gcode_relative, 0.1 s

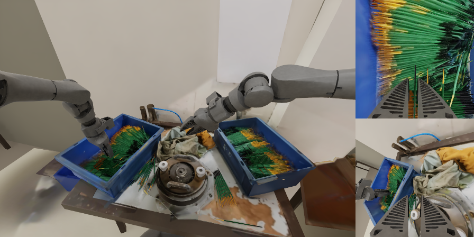R 400 -14 248, 39 55 -74, 8 -82 -56, 30. L 441 390 49, 15 -6 -99, -46 -89 -1, 20. Base. Camera -116 26 636, 85 -1 -53, 0 -100 2

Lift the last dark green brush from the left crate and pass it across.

T1 G91 G1 X0.0 Y0.0 Z0.0 A0.0 B0.0 C0.0 S31.4
T2 G91 G1 X0.5 Y-0.2 Z-0.3 A-0.2 B-0.1 C0.1 S14.6
